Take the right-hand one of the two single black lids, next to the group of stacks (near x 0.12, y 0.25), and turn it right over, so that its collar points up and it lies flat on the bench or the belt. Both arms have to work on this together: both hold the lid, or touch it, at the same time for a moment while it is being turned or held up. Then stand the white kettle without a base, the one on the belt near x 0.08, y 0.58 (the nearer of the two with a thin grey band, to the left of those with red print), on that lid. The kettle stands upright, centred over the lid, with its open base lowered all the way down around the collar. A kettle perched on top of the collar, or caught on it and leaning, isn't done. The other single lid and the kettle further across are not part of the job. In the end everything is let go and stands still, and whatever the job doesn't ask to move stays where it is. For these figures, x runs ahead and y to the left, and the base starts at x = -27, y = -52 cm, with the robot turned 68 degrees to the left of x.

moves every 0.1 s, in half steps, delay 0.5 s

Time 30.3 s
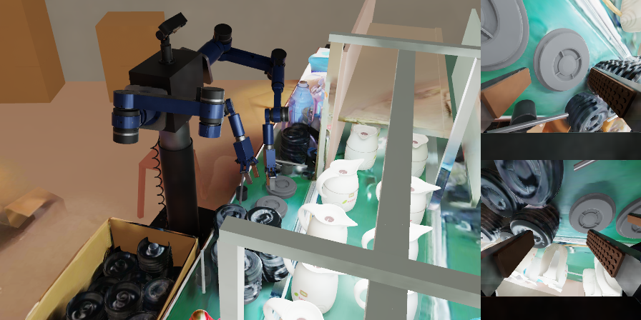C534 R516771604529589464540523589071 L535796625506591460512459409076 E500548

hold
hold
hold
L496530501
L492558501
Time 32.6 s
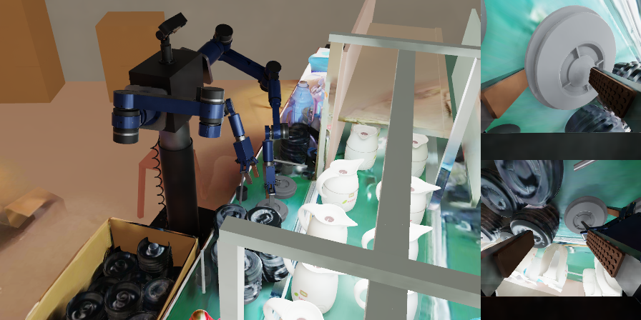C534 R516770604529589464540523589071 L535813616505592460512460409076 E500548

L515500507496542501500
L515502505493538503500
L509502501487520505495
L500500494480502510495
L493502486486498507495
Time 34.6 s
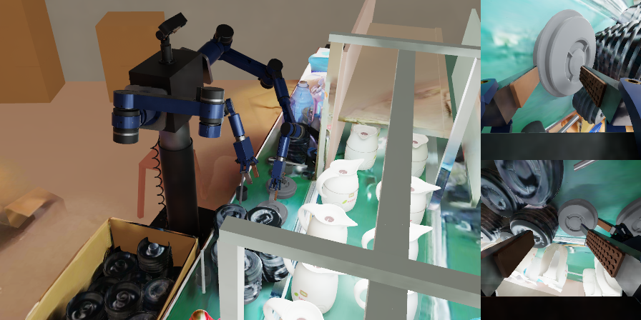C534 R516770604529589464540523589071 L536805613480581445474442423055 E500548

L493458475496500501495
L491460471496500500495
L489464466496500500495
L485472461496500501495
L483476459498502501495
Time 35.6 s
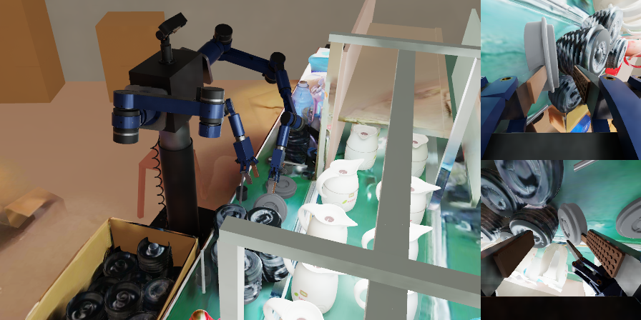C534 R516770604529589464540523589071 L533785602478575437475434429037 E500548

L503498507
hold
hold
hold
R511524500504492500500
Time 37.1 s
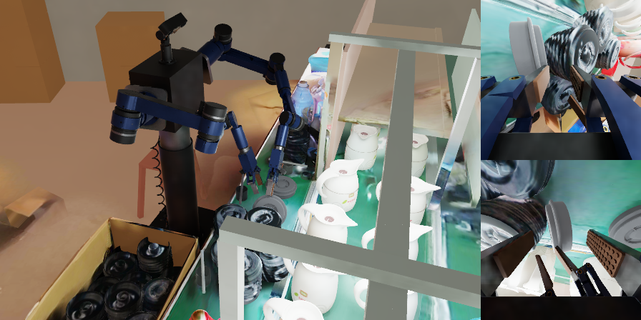C534 R521782605533591475526517595071 L531781596478574437476433430030 E500548

R511538489
R506522493 L507476519500500500507
R499508498 L513452536500500500507
R497500493498500501489 L521444544500500500513
R496498484494500502489 L519444544500500500509
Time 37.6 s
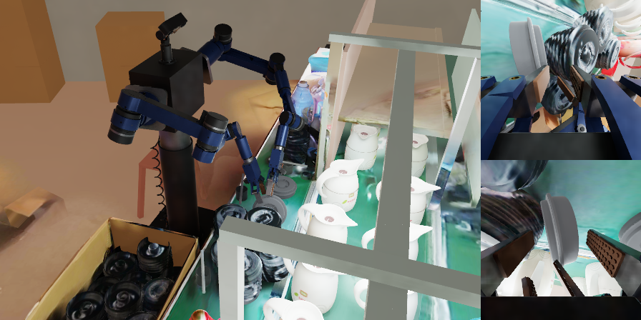C534 R526793601534591475525517595071 L531781596478574437476433430030 E500548

R496496482494500502479 L514464525499500498506
R496496484494500502487 L507486508
R498498488496500501490 L503498503
R498500494
hold
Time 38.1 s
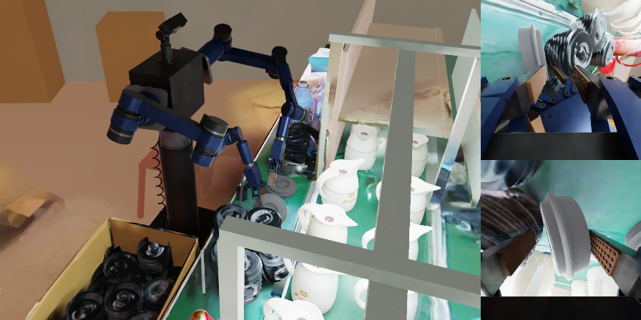C534 R526797599533591474525518595065 L533771603478574437476433430041 E500548

hold
hold
hold
R500500500500500500460
R500500500500500500460
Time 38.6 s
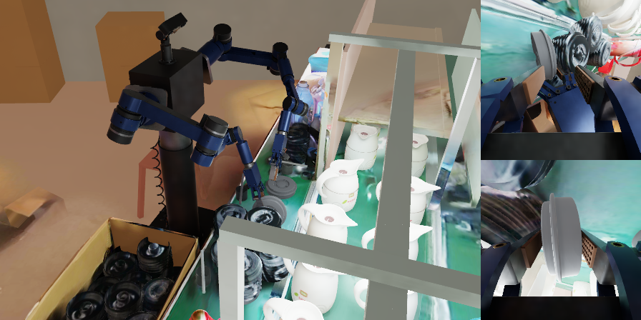C534 R525797597532590471525521595047 L534768605479574437475433430043 E500548

R500500500500500500460
R500502500500500500460
R500502500500500500460
hold
hold
hold
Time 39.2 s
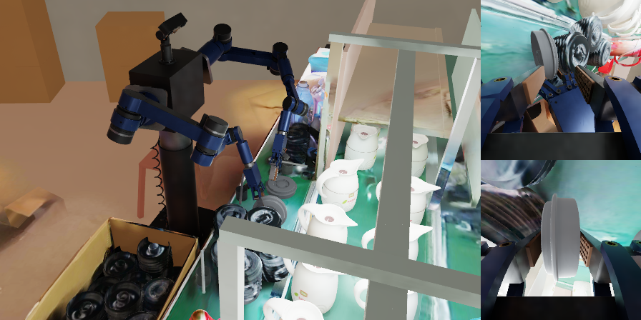C534 R526796596532590471525522594042 L534768605478574437475433430043 E500548

hold
R501488504 L509486531501498504500
R503474507 L519470561502496506500
R508452514 L521472556506480515500
R509438518502498499490 L512480538510468526500
R505440513516490498490 L506482532512462532508
R500446506529482498490 L506480532514456537508
R498450494540478498490 L504478535514454537509
R496454491547474500490 L504478535514454537505
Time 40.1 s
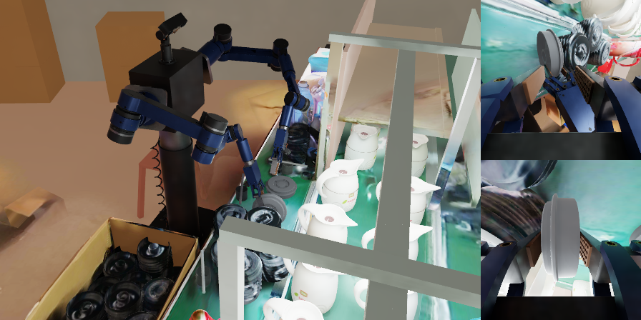C534 R525793597531591471525521595042 L537764613478575437481433428043 E500548

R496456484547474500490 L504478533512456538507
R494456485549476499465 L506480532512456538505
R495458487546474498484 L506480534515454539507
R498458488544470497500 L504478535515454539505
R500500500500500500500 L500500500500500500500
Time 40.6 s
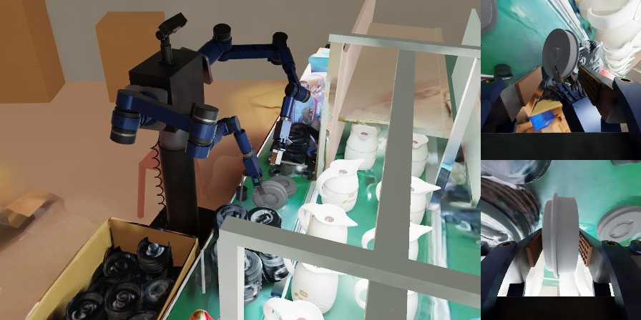C534 R525779602534594501509496600038 L538759622478575438533446423052 E500548

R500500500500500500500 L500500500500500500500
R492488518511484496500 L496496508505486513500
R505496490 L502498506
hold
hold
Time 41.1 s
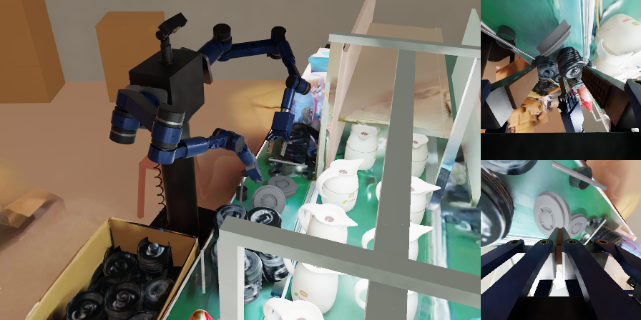C534 R523768601530585543485460590000 L538754630477575438573471438061 E500548

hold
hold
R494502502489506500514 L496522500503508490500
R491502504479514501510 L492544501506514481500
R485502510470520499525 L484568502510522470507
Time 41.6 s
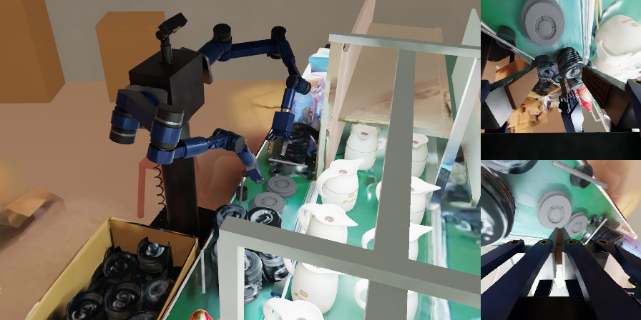C534 R523767602529584546482458589000 L539754630477575438576474440061 E500548

R480502510461526500517 L480586503512528463507
R477500517458526501530 L477592502512532459507
R477500519457526499521 L475596503514532458500
R476502522459524498530 L475594501515532460505
R474502521460526500520 L475590501513532461500
R479502519467520502522 L478572500510526469505
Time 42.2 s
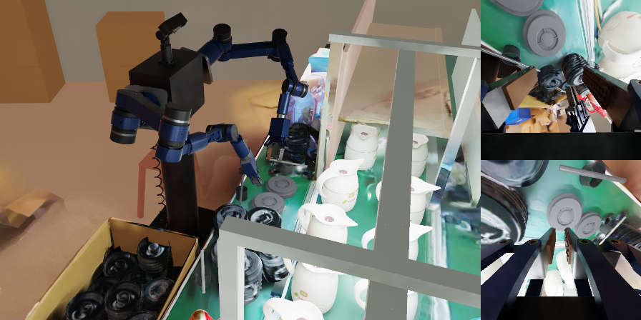C534 R520769601533591525497475597018 L536764631483582445561465429064 E500548

R484502519475514501513 L480556499509520478500
R493502509487508501508 L489530500504510488500
R495502508 L493508498
hold
hold
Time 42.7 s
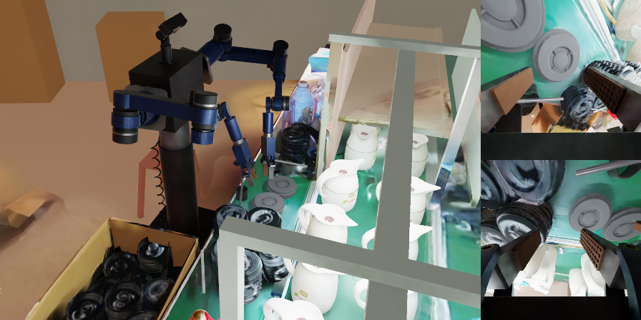C534 R514769603533592479524514596059 L531788631502591458523458412071 E500548

hold
L504530499500496500500
L505558496500494500500
L499566496501494502500
L499562496
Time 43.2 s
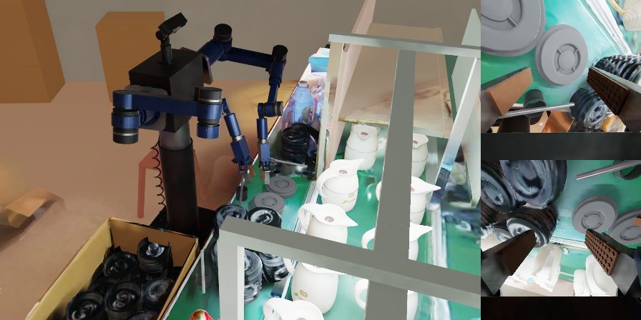C534 R513769605531590470528522594068 L529793632507591460514460410073 E500548

L499552498
L498544501
L501532491
L502522482
L503512475
L504504471
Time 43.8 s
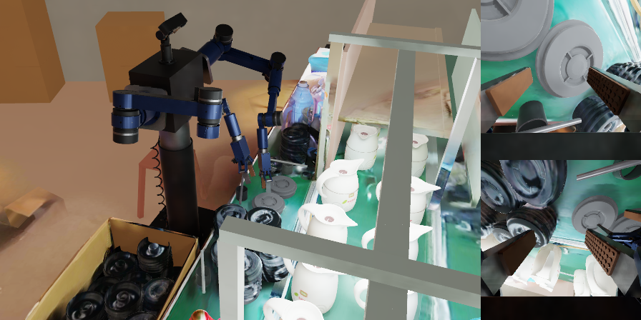C534 R513769605531590470528522594068 L531807631508592461518460410073 E500548

L505502468
L505502468
L505500468
L505500468
L505500468
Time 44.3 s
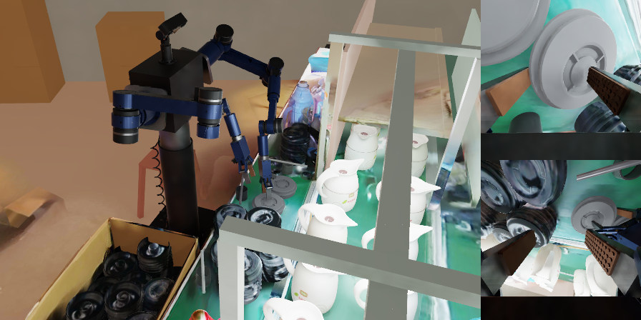C534 R513769605531590470528522594068 L532813627508592461518460410073 E500548

L505502468
L502502482
L498500494
hold
hold
